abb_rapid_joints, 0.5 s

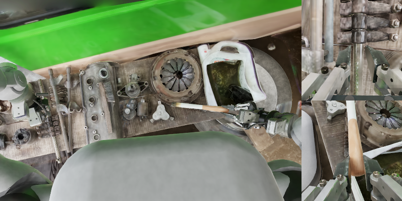R joints -116 45 48 110 -8 20 -44, 211 -259 120, 33 62 -71, 94 -15 30, 20. L joints 144 45 -39 -93 32 -23 10, 240 402 31, -22 -5 -97, -21 98 0, 22. Camera 105 7 1120, 15 -1 -99, -6 -100 0
T_ROB_R: MoveAbsJ [-116.0,45.1,48.0,109.6,-8.3,20.5,-44.0], vmax, fine, tool0;
T_ROB_R: g_MoveTo 20.1;
T_ROB_L: MoveAbsJ [143.6,44.8,-39.1,-93.2,31.6,-23.1,10.2], vmax, fine, tool0;
T_ROB_L: g_MoveTo 21.6;

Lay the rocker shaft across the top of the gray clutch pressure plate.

T_ROB_R: g_MoveTo 0.0;
T_ROB_L: MoveAbsJ [145.8,45.6,-40.1,-91.6,31.3,-22.9,10.0], vmax, fine, tool0;
T_ROB_L: g_MoveTo 21.1;
